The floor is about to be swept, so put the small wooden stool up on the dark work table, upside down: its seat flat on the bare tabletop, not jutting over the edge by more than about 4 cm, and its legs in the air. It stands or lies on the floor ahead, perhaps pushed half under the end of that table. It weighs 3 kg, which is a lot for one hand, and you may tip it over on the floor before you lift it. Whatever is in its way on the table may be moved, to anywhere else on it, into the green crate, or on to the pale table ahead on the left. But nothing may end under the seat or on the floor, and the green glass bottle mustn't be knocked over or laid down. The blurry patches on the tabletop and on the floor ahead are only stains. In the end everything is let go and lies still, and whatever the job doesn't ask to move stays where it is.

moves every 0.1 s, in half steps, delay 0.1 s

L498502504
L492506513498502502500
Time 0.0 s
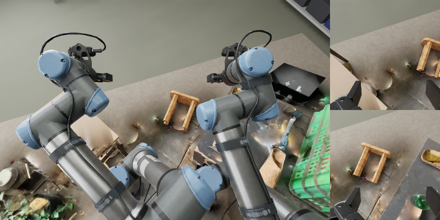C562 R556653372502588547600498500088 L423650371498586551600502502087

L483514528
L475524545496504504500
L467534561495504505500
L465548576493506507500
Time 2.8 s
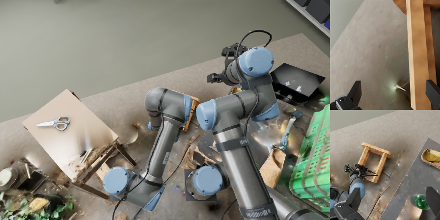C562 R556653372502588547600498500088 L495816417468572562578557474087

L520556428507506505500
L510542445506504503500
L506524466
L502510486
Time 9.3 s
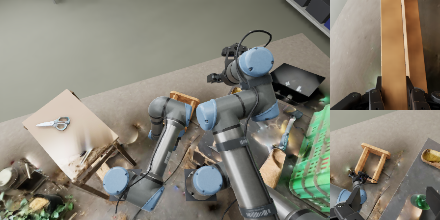C562 R556653372502588547600498500088 L492837414469569565575560471032

L484446500494510503490
L480438502492512503490
L475428503490514503490
L475428507490512501490
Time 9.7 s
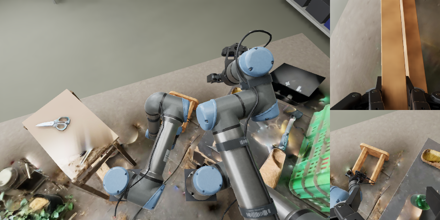C562 R556653372502588547600498500088 L489828413472572563571560463032

L475426509488514503490
L474428513488514501490
L476430517486514500490
L477434522486514500490
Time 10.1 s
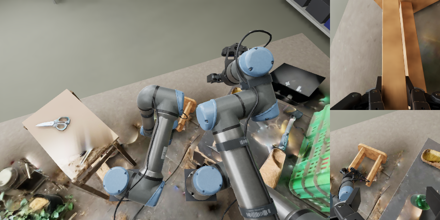C562 R556653372502588547600498500088 L485816414477577559567557452032

L479438524486514500490
L479444526488512499490
L483452528490510497490
L484456530490510497490
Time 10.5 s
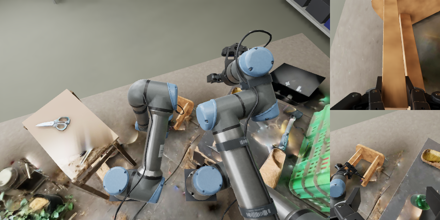C562 R556653372502588547600498500088 L481807418482583553563551442032

L491462529490508499490
L493466529490508499490
L499472530492506497490
L498474532494506497490
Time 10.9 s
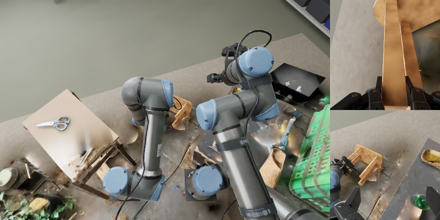C562 R556653372502588547600498500088 L480801422486587548560546435032

L501478530496504498490
L501480528496504500490
L502480530496504498490
L504480533494504497490
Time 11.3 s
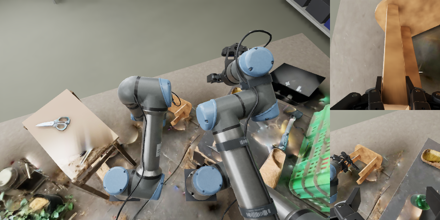C562 R556653372502588547600498500088 L480799426488588545559543431033

L506480535494504497490
L506480535494504497490
L506480535494504497490
L503482527
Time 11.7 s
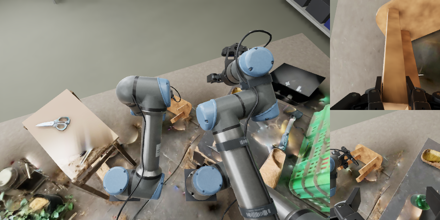C562 R556653372502588547600498500088 L481796432491591541557538427034

L505484527496502498490
L507486529496502498490
L512486536496502498490
L512486534496502498490
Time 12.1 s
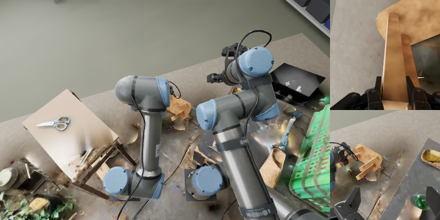C562 R556653372502588547600498500088 L483795436493592538556535425034

L512488534494504497490
L509490525
L507492525496502500490
L507492527496502498490
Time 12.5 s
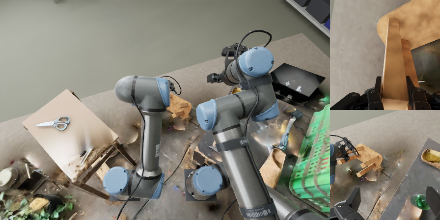C562 R556653372502588547600498500088 L485793441495594535555531423034

L510492533494502497490
L510494533494502497490
L510496531492502497490
L509498525
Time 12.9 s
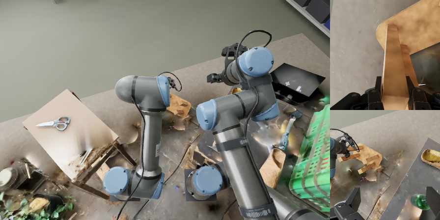C562 R556653372502588547600498500088 L487792447497595531555528421034

L509500523494502497490
L507502525494502499490
L509502529492502497490
L509504529492502497490
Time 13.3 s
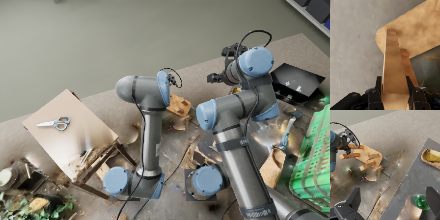C562 R556653372502588547600498500088 L489792451499596528554524419033

L511504529492502497490
L505504523
L506506521494500497490
L508506521494500497490
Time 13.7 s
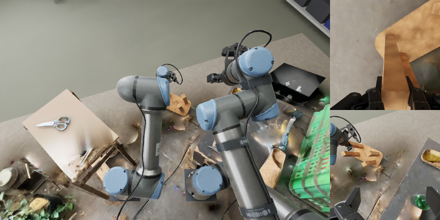C562 R556653372502588547600498500088 L491792456501597524553519417032

L511508527492502497490
L511508527492502497490
L511510527492502497490
L506508519494500497490
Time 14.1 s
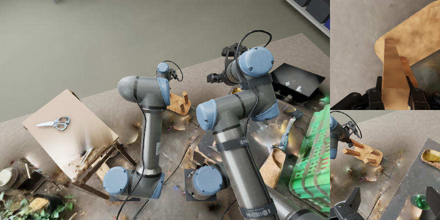C562 R556653372502588547600498500088 L493793461503598520553516416032

L506510519494500497490
L506512519492500497490
L507512525492500497490
L504512521492500499490
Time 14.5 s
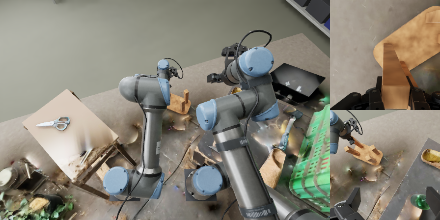C562 R556653372502588547600498500088 L495794466506599516552511416032

L504512519494500499490
L502512516494500499490
L505512513494500497490
L501510506
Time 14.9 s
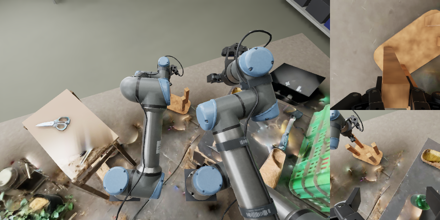C562 R556653372502588547600498500088 L497795470507599513552507415032

L501510506
L501510506496500500490
L501512508
L502510504496500500490
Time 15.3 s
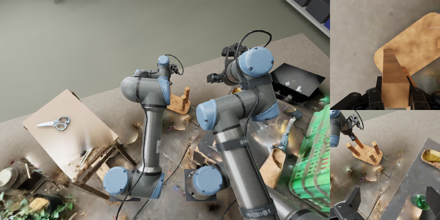C562 R556653372502588547600498500088 L497796472508599511552506415032

L502510504496500500490
L502510502
L502510504496500500490
L502510502
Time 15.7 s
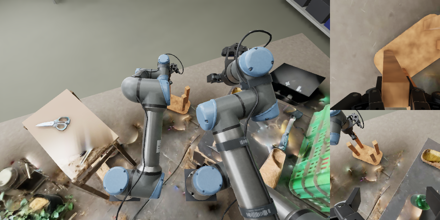C562 R556653372502588547600498500088 L498797474508599510552504415032

L502510502496500500490
L502510500
L502508500
L502508498496502498490
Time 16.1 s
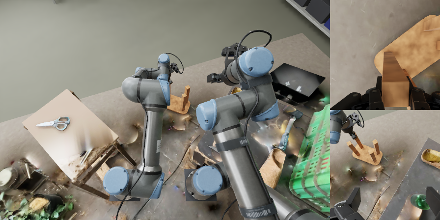C562 R556653372502588547600498500088 L498797475509599509552503415032

L502508498
L504508500
L502506500
L504506500
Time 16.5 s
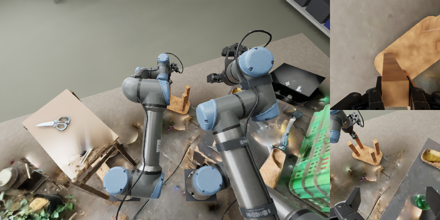C562 R556653372502588547600498500088 L498798475510599508552501415032

L504506500
L504506502498500500490
L504506500
L504506500
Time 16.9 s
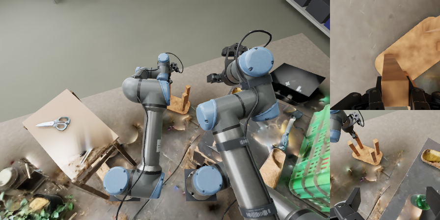C562 R556653372502588547600498500088 L499798476510599507552501415032

L504504498
L502504498
L502504496
L502502496
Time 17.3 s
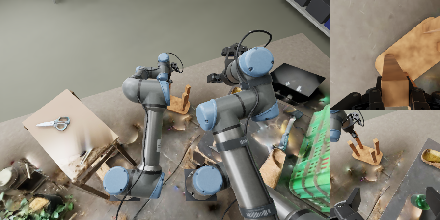C562 R556653372502588547600498500088 L499799476510599507552501415032

L502502496
L502504496
L502502496
L502502496
R510512501496508502500 L502504496
R536544504487526507500 L502502496
R572588504472552513500 L502502496
R607626496461576520500 L502502496
R627648481455592525500 L502502496
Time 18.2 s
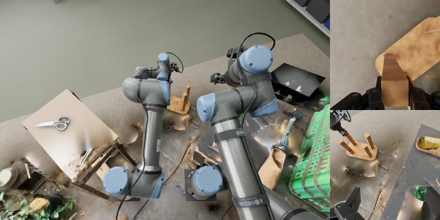C562 R564663372506593537598502479088 L499799476510599507552501415032

R633654463457600527500 L502502496
R623644448459594525500 L502502496
R601616445467578520500 L502502496
R565576457478552514500 L502502496
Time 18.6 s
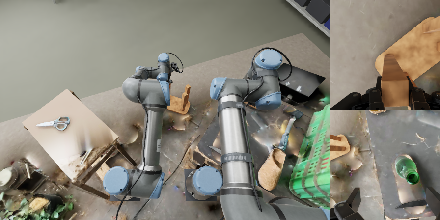C562 R587689366503600507569503427088 L499799476510599507552501415032

R529536479489524505500 L502502496
R505510495496506502500 L502502496
L502502496
L502502496
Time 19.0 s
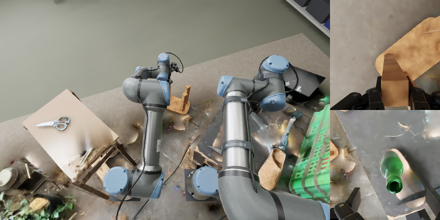C562 R592696362500600500556500417088 L499799476510599507552501415032

L502502496
L502502496
L502502496
L502502496
L502502496
R502512498500500500462 L502502496
R502522496500500500462 L502502496
R503528494500500500463 L502502496
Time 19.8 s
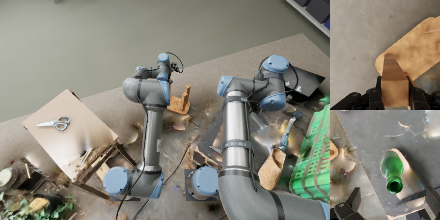C562 R592697362500600500556500417079 L499799476510599507552501415032

R501524494500500500478 L502502496
R500522496500500500494 L502502496
R500522498 L502502496
R500520500 L502502496
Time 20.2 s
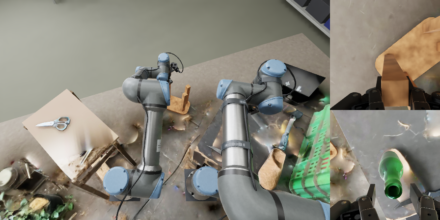C562 R593701361500600500556500417050 L499799476510599507552501415032

R500520500 L502502496
R500518498 L502502496
R500516498 L502502496
R500512498 L502502496
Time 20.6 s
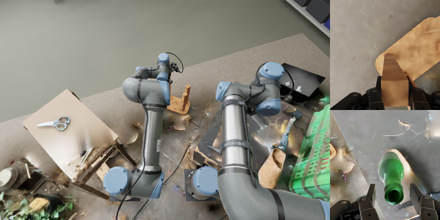C562 R593704361500600500556500417050 L499799476510599507552501415032

R500510500 L502502496
R500512500 L502502496
R500512500 L502502496
R500512500 L502502496
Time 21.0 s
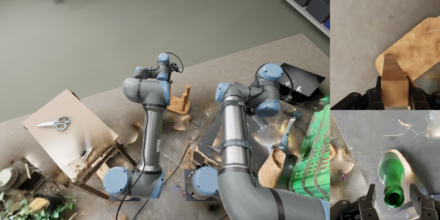C562 R593706361500600500556500417050 L499799476510599507552501415032

R500508498 L502502496
R500508498 L502502496
R500508498 L502502496
R500508500 L502502496
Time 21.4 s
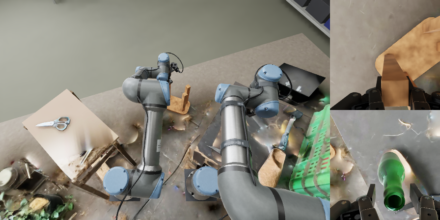C562 R593707361500600500556500417050 L499799476510599507552501415032

R500508500 L502502496
R500508500 L502502496
R500508500 L502502496
R500508498 L502502496
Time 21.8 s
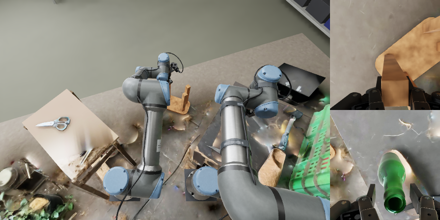C562 R593708361500600500556500417050 L499799476510599507552501415032

R500506498 L502502496
R498508498 L502502496
R500506500 L502502496
R500508500 L502502496
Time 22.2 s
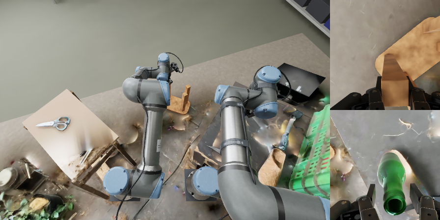C562 R593709361500600500556500417050 L499799476510599507552501415032

R500504500 L502502496
L502502496
L502502496
L502502496
L502502496
L502502496
L502502496
L502502496
R500500500500500500460 L502502496
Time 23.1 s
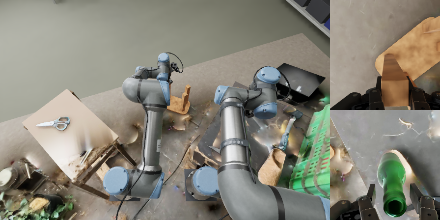C562 R593710361500600500556500417050 L499799476510599507552501415032

R500500500500500500460 L502502496
R500500500500500500460 L502502496
R500500500500500500463 L502502496
R500500500500500500463 L502502496
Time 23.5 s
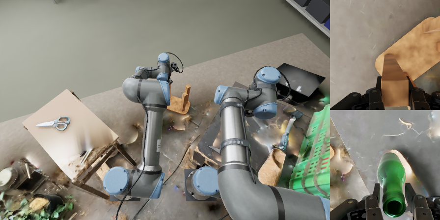C562 R593710361500600500556500417037 L499799476510599507552501415032

R500500500500500500463 L502502496
L502502496
L502502496
L502502496
L502502496
L502502496
L502502496
L502502496
L502502496
L502502496
L502502496
L502502496
L502502496
R500478500 L502502496
R500456500 L502502496
R500448502 L502502496
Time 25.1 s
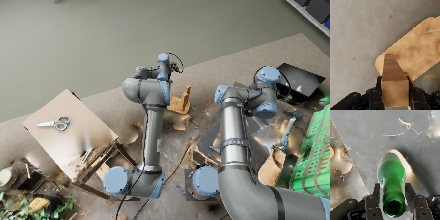C562 R593708361500600500556500417037 L499799476510599507552501415032

R500460502 L502502496
R500480502 L502502496
R500490502 L502502496
L502502496
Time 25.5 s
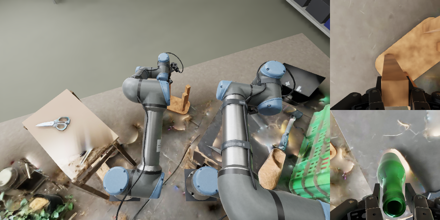C562 R593702361500600500556500417037 L499799476510599507552501415032

L502502496
L502502496
L502502496
L502502496
L502502496
R515496506 L502502496
R558488525 L502502496
R621482546 L502502496
R685484558 L502502496
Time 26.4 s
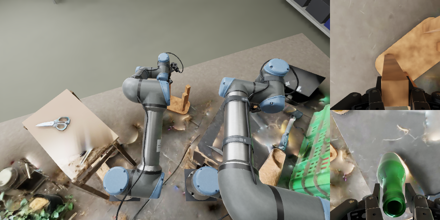C562 R599700364500600500556500417037 L499799476510599507552501415032

R732494547 L502502496
R757510526 L502502496
R754524497 L502502496
R718532479 L502502496
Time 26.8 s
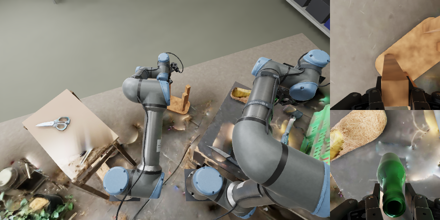C562 R640699371500600500556500417037 L499799476510599507552501415032

R646526475 L502502496
R566516486 L502502496
R517506496 L502502496
L502502496
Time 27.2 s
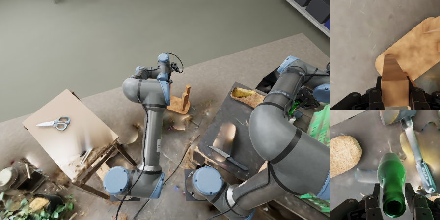C562 R664703368500600500556500417037 L499799476510599507552501415032

L502502496
L502502496
L502502496
L502502496
L502502496
L502502496
R500502498 L502502496
R500504498 L502502496
R500506498 L502502496
R500506500 L502502496
R500506500 L502502496
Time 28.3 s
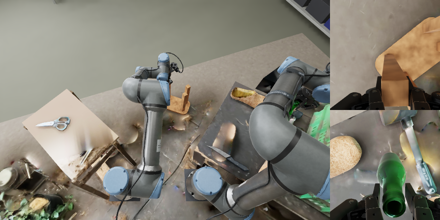C562 R664704368500600500556500417037 L499799476510599507552501415032

R500506500 L502502496
R500506500 L502502496
R500506500 L502502496
R500506500 L502502496
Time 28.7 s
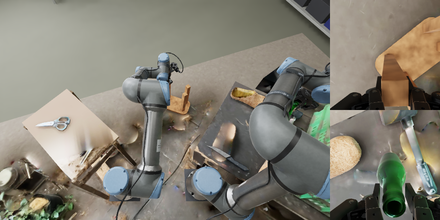C562 R664705368500600500556500417037 L499799476510599507552501415032

R500506500 L502502496
R500506500 L502502496
R500506498 L502502496
R500506498 L502502496
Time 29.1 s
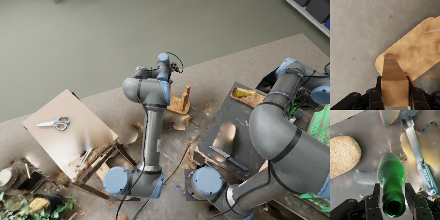C562 R664706368500600500556500417037 L499799476510599507552501415032

R500504500 L502502496
R500504500 L502502496
R500504500 L502502496
R500506500 L502502496
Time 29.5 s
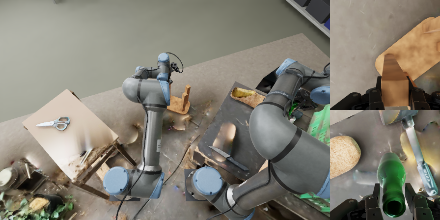C562 R664707368500600500556500417037 L499799476510599507552501415032

R500506500 L502502496
R500506500 L502502496
R500506500 L502502496
R500506500 L502502496
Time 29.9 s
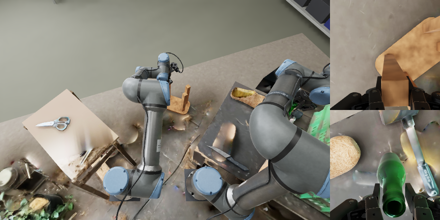C562 R664708368500600500556500417037 L499799476510599507552501415032

R500506498 L502502496
R500506498 L502502496
R500506500 L502502496
R500506500 L502502496
